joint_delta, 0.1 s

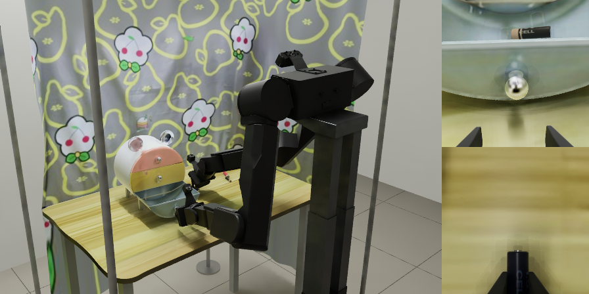R joints -37 -12 47 -39 -32 -37 36, 558 35 15, 57 0 -82, 1 -100 0, 13. L joints -19 -24 -11 97 20 4 -7, 342 259 51, 90 -14 -41, -15 -99 -1, 41. Camera -940 1160 878, 72 -61 -34, -65 -76 0

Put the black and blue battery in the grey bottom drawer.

R498516530443490468537492 L500500500500500500500502
